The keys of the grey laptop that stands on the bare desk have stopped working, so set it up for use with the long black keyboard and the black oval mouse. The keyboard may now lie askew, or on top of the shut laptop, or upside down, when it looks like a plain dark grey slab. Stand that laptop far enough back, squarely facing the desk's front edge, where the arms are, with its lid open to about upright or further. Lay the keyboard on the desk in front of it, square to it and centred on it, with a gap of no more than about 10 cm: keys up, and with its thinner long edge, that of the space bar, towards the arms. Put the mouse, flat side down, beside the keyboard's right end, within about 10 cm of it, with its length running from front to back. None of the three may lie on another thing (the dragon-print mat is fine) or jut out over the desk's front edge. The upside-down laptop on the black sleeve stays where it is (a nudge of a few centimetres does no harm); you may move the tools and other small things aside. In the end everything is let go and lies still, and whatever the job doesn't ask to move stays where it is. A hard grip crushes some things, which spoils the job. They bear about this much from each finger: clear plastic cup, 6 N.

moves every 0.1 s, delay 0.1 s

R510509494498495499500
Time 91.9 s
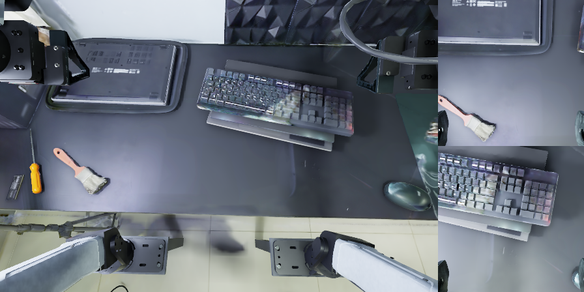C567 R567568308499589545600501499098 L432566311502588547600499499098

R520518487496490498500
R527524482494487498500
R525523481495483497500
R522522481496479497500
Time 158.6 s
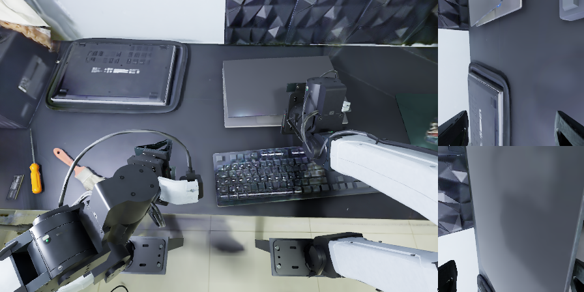C567 R546622338497559581503581441085 L471609292522556580501582442067

R500429533528500502500
R500431533527500502500
R500432533527500502500
R500433533527500502500
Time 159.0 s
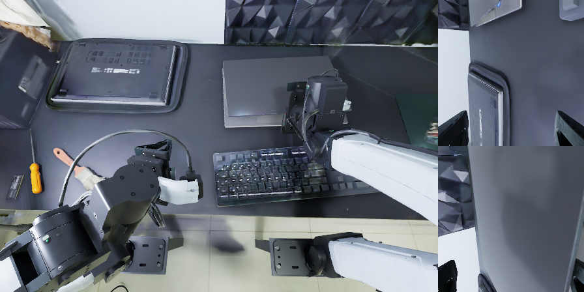C567 R546622338497559581503581441085 L471609292522556580501582442067

R500433532528500502500
R500433532528500502500
R500433532528500502500
R500433532528500502500
R500500500500500500500
hold
R500498501
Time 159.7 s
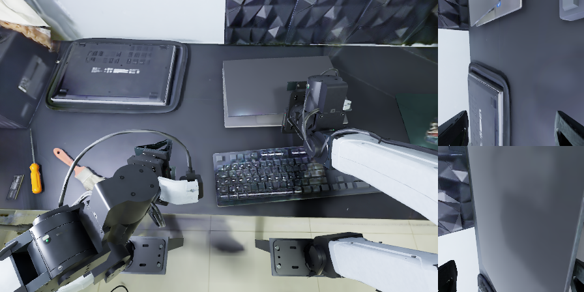C567 R546622338496559580504580441085 L471609292522556580501582442067

R500498501
R500498501
R500494503507500501500
R501491504512500501500
R501483506520500502500
R500475509527501502500
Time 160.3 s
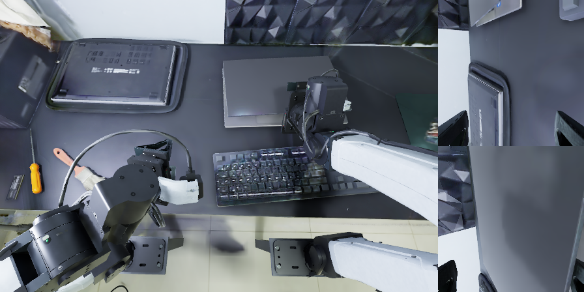C567 R546621338496556583503583445085 L471609292522556580501582442067

R501475508529501502500
R501474509530501502500
R501476510528501502500
R501477509526501502500
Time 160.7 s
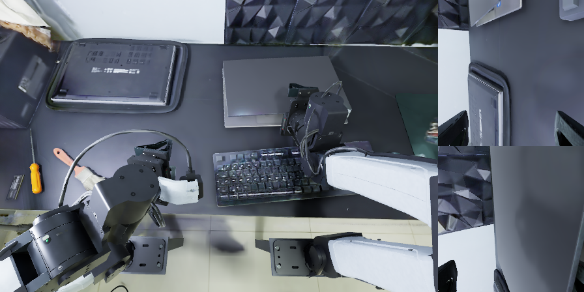C567 R547621338495540592502592460085 L471609292522556580501582442067

R501482507521501501500
R501487505517501501500
R501490503513501501500
R501493501510501501500
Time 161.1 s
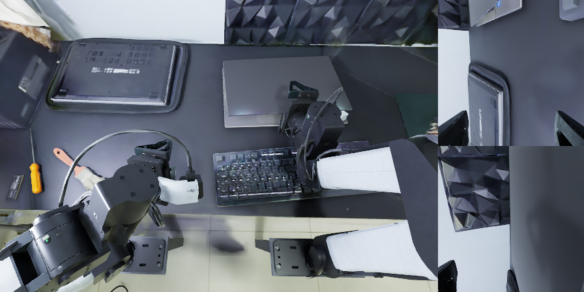C567 R547620340496528596501596472085 L471609292522556580501582442067

R501497500507501500500
R501500500504501500500
R502503501502501500500
R502504500
